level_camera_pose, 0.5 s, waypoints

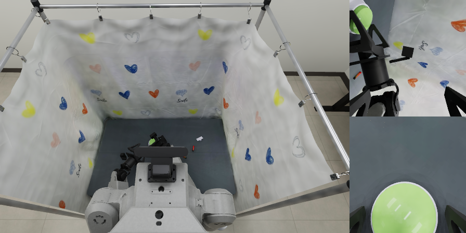R -131 1349 586, -49 68 55, 74 0 67, 89. L -196 1194 467, 51 22 83, -30 -86 41, 89. Camera 1385, 1 86 52, 100 -2 0
R467837396451568555574500567089 L451799367551522583470414541089

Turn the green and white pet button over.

R467836397451567555574500567087 L451799367551522583470414541090
